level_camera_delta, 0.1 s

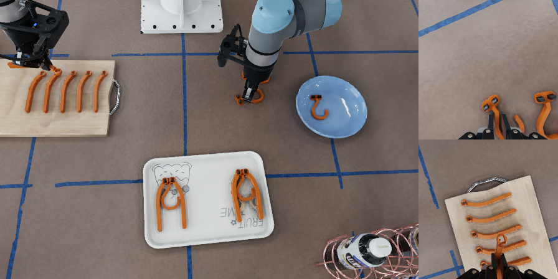R -364 687 510, 0 100 0, -27 0 -96, 10. L 157 789 503, 1 100 0, 35 0 94, 17. Camera 814, 5 91 42, 100 -6 0

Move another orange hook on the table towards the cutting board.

R500500500500500500490 L501510500500500500499
